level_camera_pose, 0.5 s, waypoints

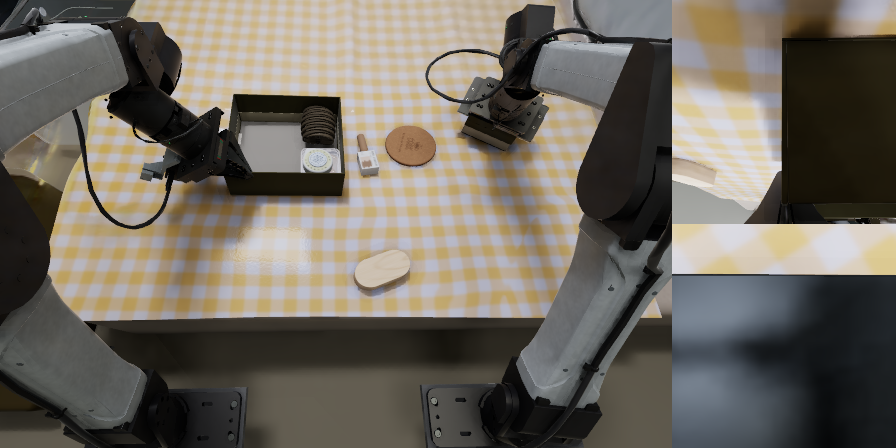R 314 536 467, 23 88 41, 87 1 -50, 91. L -143 467 297, 53 84 -3, -4 6 100, 2. Camera 551, 0 91 41, 100 0 0
R578634367523588541587501450091 L464617324553584497496506600002

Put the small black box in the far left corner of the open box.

R571621364515589543594500466077 L464617324553585497496507600000
